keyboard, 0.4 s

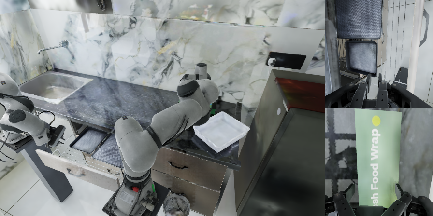R 269 849 1175, 5 99 12, 32 -13 94, 89. L -629 849 790, 12 91 40, -31 42 -85, 20. Camera 896, 0 60 80, 100 1 0

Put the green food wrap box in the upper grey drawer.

R> d2 w4 L> a14 f1 s46 i3 l1
